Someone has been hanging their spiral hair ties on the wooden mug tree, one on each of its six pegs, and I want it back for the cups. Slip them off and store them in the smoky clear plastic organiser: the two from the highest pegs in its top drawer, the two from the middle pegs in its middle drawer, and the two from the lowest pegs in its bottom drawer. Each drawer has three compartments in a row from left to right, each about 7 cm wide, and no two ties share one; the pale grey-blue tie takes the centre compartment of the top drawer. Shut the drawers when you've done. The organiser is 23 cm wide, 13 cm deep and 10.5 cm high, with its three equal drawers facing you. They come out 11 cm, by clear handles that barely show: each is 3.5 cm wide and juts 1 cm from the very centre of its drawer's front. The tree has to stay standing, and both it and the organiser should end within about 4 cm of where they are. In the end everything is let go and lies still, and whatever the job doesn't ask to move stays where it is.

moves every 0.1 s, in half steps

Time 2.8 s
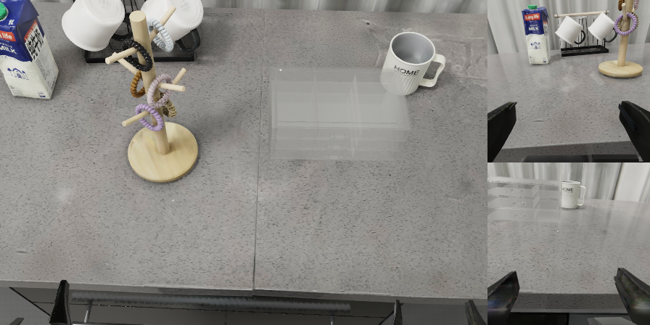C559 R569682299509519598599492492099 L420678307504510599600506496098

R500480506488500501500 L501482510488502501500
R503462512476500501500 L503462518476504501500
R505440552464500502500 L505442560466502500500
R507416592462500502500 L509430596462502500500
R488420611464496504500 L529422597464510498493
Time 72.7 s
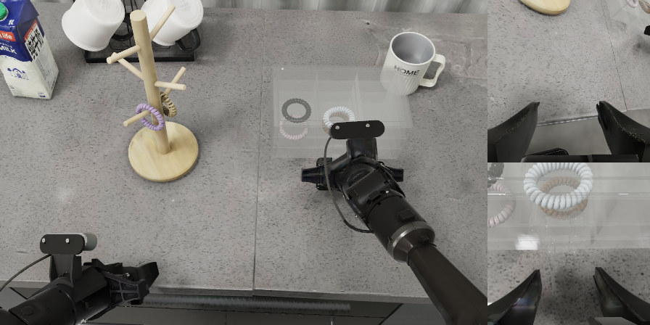C559 R543688360503578562600498498054 L459681312546567558587452486055

R502502496 L500532504488498507500
R502502496 L500532504488498507500
R502502496 L500532504488498505500
R502502496 L500532504488498505500
R502502496 L500532502488498505500
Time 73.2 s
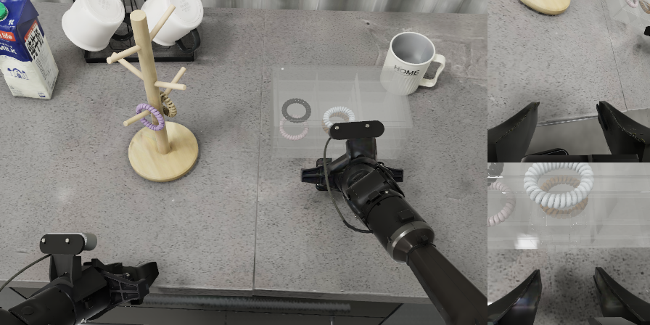C559 R543688359503578562600498498054 L459681312546567558587452486055

R502502498 L500532504488498507500
R502502498 L500532504488498507500
R501514512 L500532504488498507500
R500526528500500500500 L500532504488498505500
R498534538500502502500 L500532504488498505500
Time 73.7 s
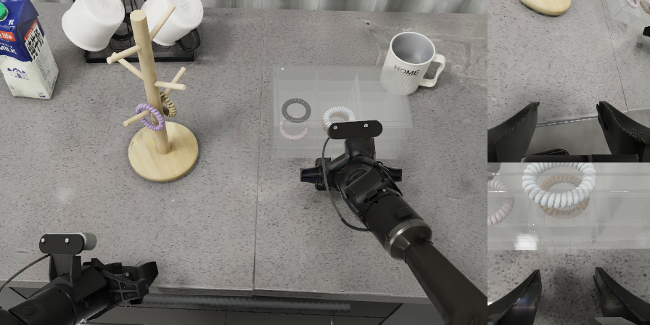C559 R543690361504579562600497498054 L459681313546567559587452486055

R498534544 L502532502488500505500
R502520538 L502532502488500505500
R504508534502502504500 L502532502488498505500
R503500524502500502496 L500532504488498507500
R503498516 L500532504488498507500
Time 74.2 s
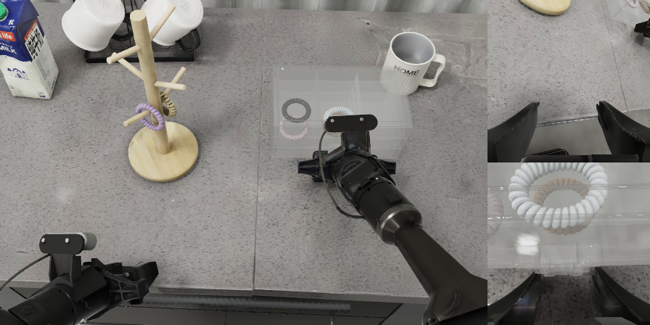C559 R542694366503579562600498497052 L459681313546567559587452486055

R503500510502500502475 L500532504488498507500
R502502508500500502477 L500532504488498505500
R502500508500502502488 L500532502488498505500
R504502506500502502493 L502532502488498505500
R504502492500502502493 L502532502488498505500
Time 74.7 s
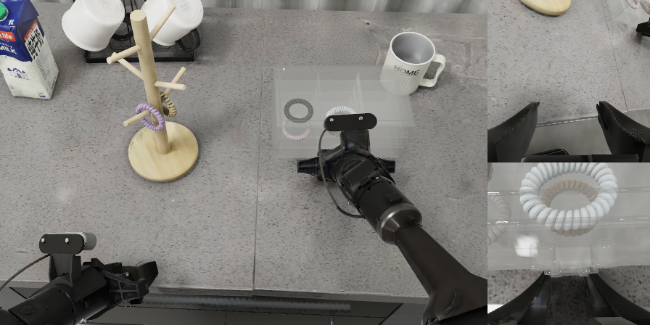C559 R542693366503579562600498497035 L459681313546567559587452487055

R503500476500500500493 L500532504488498507500
R501504450 L500532504488500507500
R500508428 L502532502488500507500
R501510414498502498490 L502532502488500505500
R503512408 L502532502488498505500
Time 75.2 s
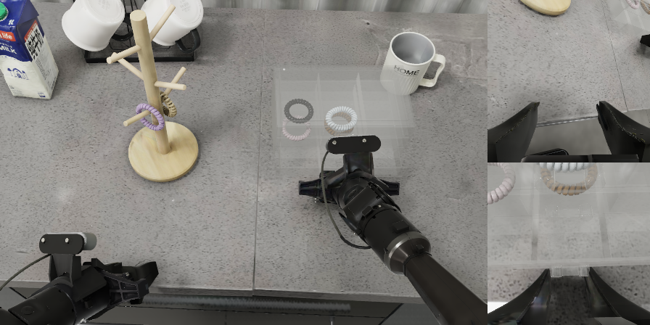C559 R542693354503578562600498497035 L459681312546567558587452486055

R505514412496502496490 L502532502488498505500
R508516417494502494490 L500532502488498507500
R509516437494502494490 L500532504488498507500
R509516451494504494490 L502532502488500507500
R510514471494504494514 L502532502488500505500
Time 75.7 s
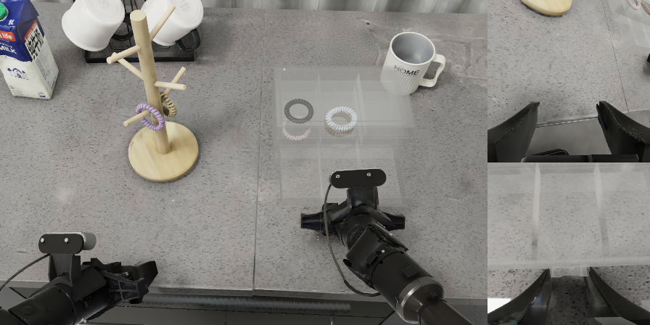C559 R542693341503578562600498497037 L459681313546567559587452487055

R511514483494502494500 L502532502488500505500
R512514491494502492511 L502532502488500505500
R510516493494502492500 L502532502488498505500
R509510481494502494500 L500532504488498507500
R506502470494502494500 L500532504488498507500
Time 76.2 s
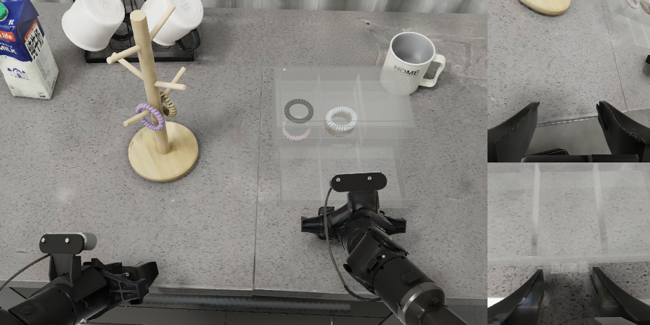C559 R542693340504578562600498497049 L459681313546567559587452486055

R490478472506490498500 L500532504488498507500
R473458481516480503500 L500532502488498505500
R444444507525468509500 L502532502488498505500
R420436530533460512500 L502532502488498505500
R401442549533456514500 L502532502488498505500
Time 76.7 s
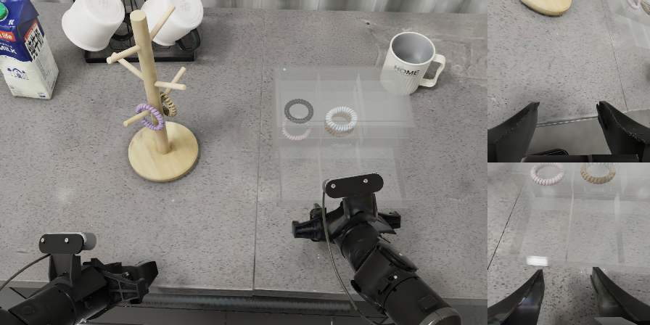C559 R534682339488568573599504513049 L459681313546567559587452487055

R391444560533456518500 L500532502488500507500
R389444566533456518496 L502532502488500507500
R389448566533456518500 L502532502488500507500
R391442566535456520495 L502532502488498505500
R393438566535456522500 L500532504488498505500
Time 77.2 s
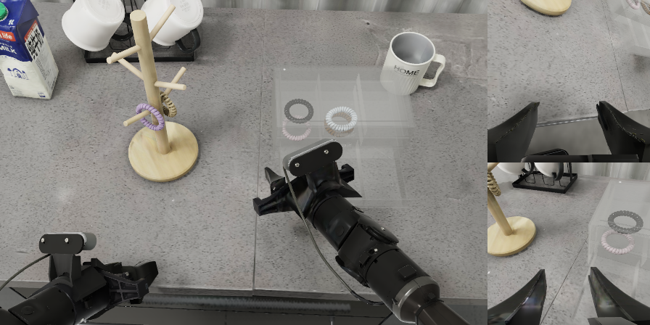C559 R513670351458546578590508544044 L459681313546567559587452487055

R397434562535458524500 L500532502488498507500
R399432558535458526500 L502532502488500507500
R409434553533462526494 L502532502488500505500
R417436551533464524494 L502532502488500505500
R432444544529468522500 L502532502488498505500
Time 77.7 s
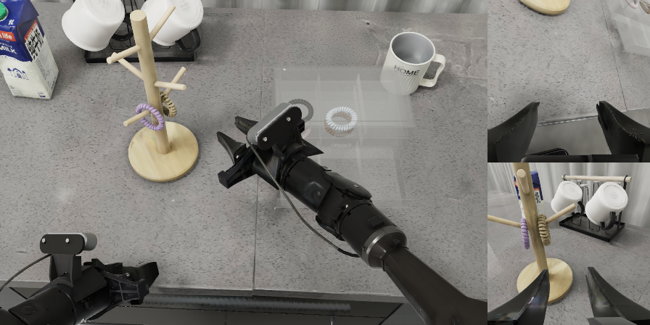C559 R493661362432523570572507569038 L459681312546567558587452486055

R442450537525472521500 L500532504488498507500
R456460530521478519500 L500532504488498507500
R463464528519482519500 L500532504488498507500
R481468521513490517500 L500532504488498505500
R495470514509496514500 L500532502488498505500
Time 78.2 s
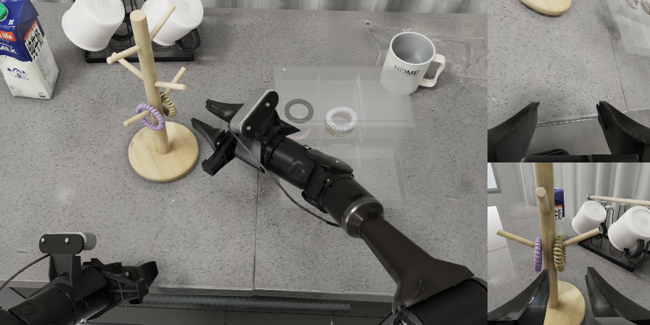C559 R484659367421512560561502579038 L459681313546567559587452486055

R505468510505500512500 L502532502488500507500
R506468508503502512500 L502532502488500505500
R506468508503502514500 L502532502488498505500
R506468508501504514500 L502532502488498505500
R506468508501504514500 L500532504488498505500
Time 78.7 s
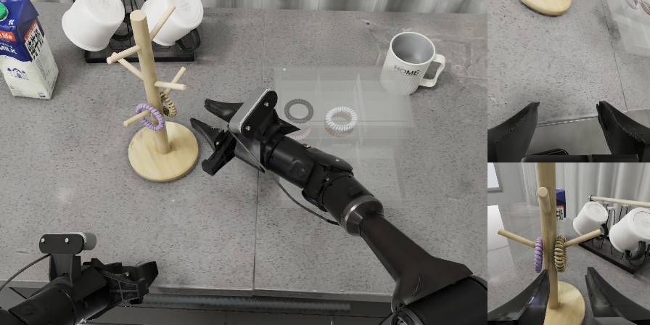C559 R484659367420512559560501580038 L459681313546567559587452486055

R506470508501504514500 L500532504488498507500
R506470508501504514500 L502532502488500507500
R506470508501504514500 L502532502488500507500
R506470508501504514500 L500532502488498505500
R506468508501504514500 L502532504488498505500
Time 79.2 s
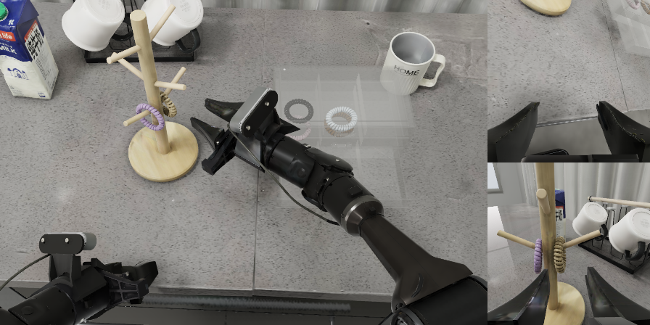C559 R484659368421511560560502580038 L459681313546567559587452486055

R506472506503502512500 L502532502488498505500
R506478506502502508500 L502532502488498505500
R506482504502502506500 L502532502488498505500
R504482504502502506500 L502532502488500507500
R504482504502502506500 L502532502488500507500
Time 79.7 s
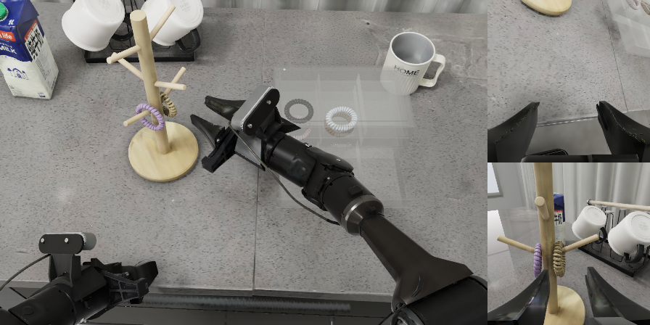C559 R484658368421509560561503580038 L459681313546567559587452487055

R504484504500502506500 L502532502490500507500
R504484504500502506500 L502532502488500507500
R504484504500502506500 L500532504488500507500
R504484504500502506500 L500532504488500507500
R504484504500502506500 L502532502488500505500
